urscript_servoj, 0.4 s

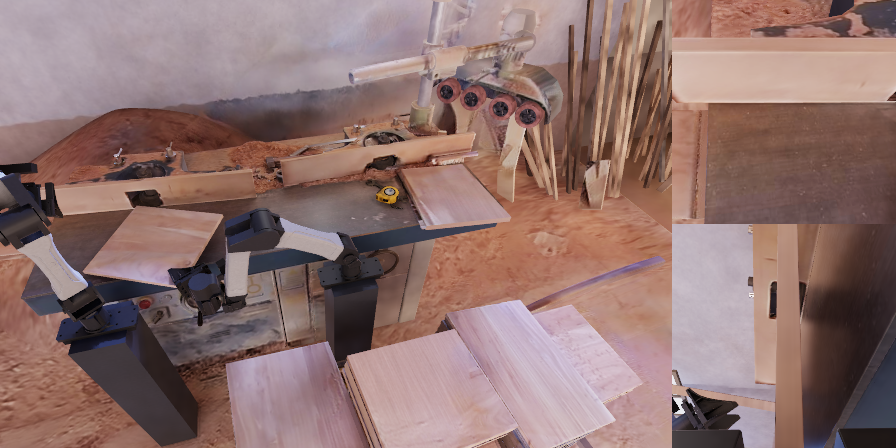R joints 94 145 68 77 71 84, 109 167 43, 92 39 -1, 4 -11 -99, 11. L joints 34 89 67 -32 27 31, 343 518 144, 70 -8 -71, -11 -99 1, 73. Camera -708 -130 927, 70 -18 -69, -25 -97 0
servoj([1.6455, 2.5257, 1.1798, 1.3372, 1.2450, 1.4606]) # right
rq_move(218) # right
servoj([0.5868, 1.5451, 1.1701, -0.5541, 0.4721, 0.5348]) # left
rq_move(2) # left

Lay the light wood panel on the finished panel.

servoj([1.6577, 2.4116, 1.1356, 1.3886, 1.2517, 1.4453]) # right
rq_move(255) # right
servoj([0.5865, 1.5516, 1.1720, -0.5509, 0.4690, 0.5329]) # left
rq_move(4) # left
